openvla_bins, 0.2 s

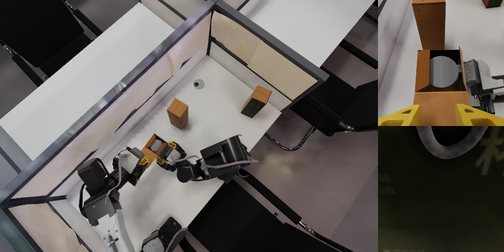R -114 115 940, -79 -48 39, 58 -79 19, 66. L -170 110 743, 48 -49 73, 82 56 -16, 24. Camera 1009, 0 -26 -97

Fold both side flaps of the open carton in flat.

128 128 128 128 128 128 170 134 121 131 121 123 128 118
